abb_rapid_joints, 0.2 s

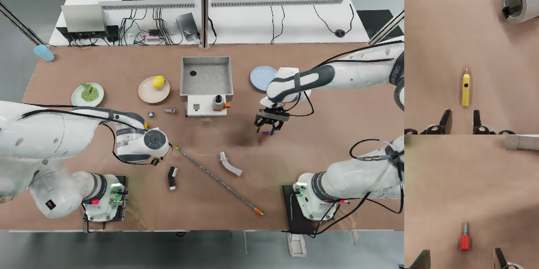R joints -6 16 28 -140 15 124 -153, 285 -318 54, -57 12 -82, 23 97 -1, 68. L joints -49 -4 -16 -163 19 151 -150, 162 244 64, 8 19 -98, 93 -37 1, 22. Camera -54 20 937, 35 1 -94, -1 -100 -1
T_ROB_R: MoveAbsJ [-5.8,16.4,28.1,-139.6,14.5,124.3,-153.3], vmax, fine, tool0;
T_ROB_R: g_MoveTo 67.9;
T_ROB_L: MoveAbsJ [-48.9,-4.1,-16.1,-162.7,18.7,150.8,-149.7], vmax, fine, tool0;
T_ROB_L: g_MoveTo 22.4;

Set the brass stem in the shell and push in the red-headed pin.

T_ROB_R: MoveAbsJ [-5.7,17.3,28.0,-138.6,13.8,123.9,-153.0], vmax, fine, tool0;
T_ROB_R: g_MoveTo 67.8;
T_ROB_L: g_MoveTo 22.2;
